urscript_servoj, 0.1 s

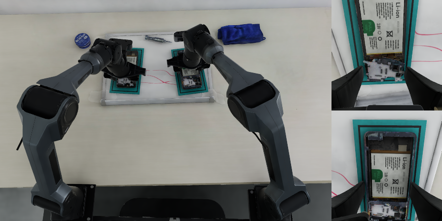R joints 28 139 -113 -2 63 19, 451 -74 26, 10 0 -100, 12 -99 1, 73. L joints -18 124 -84 -2 51 -15, 407 156 35, 5 -2 -100, -12 -99 1, 68. Camera -2 1 847, 33 1 -94, 1 -100 -1
servoj([0.4841, 2.4341, -1.9771, -0.0339, 1.1010, 0.3369]) # right
rq_move(69) # right
servoj([-0.3204, 2.1659, -1.4682, -0.0388, 0.8824, -0.2617]) # left
rq_move(82) # left

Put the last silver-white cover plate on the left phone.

rq_move(102) # right
servoj([-0.3220, 2.1713, -1.4658, -0.0317, 0.8791, -0.2736]) # left
rq_move(127) # left
